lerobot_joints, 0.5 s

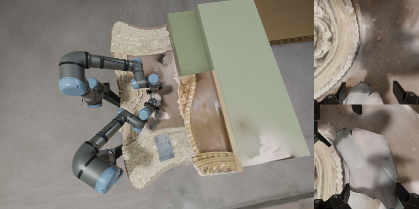R joints -39 -111 -113 -22 91 -2, 505 81 86, 26 33 -91, 79 -61 0, 83. L joints -90 -102 -108 -59 90 257, 529 204 106, 0 1 -100, 97 24 0, 83. Camera 496 -124 1191, 3 19 -98, 99 -16 1
{"right_j1.pos": -39.2, "right_j2.pos": -110.7, "right_j3.pos": -112.9, "right_j4.pos": -21.7, "right_j5.pos": 90.8, "right_j6.pos": -2.1, "right_grip.pos": 95, "left_j1.pos": -89.5, "left_j2.pos": -102.2, "left_j3.pos": -108.3, "left_j4.pos": -59.3, "left_j5.pos": 90.2, "left_j6.pos": 256.6, "left_grip.pos": 95}

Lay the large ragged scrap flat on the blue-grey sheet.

{"right_j1.pos": -46.2, "right_j2.pos": -100.5, "right_j3.pos": -127.5, "right_j4.pos": -19.3, "right_j5.pos": 85.2, "right_j6.pos": 10.9, "right_grip.pos": 49, "left_j1.pos": -75.2, "left_j2.pos": -90.5, "left_j3.pos": -108.9, "left_j4.pos": -70.3, "left_j5.pos": 90.1, "left_j6.pos": 271.0, "left_grip.pos": 96}
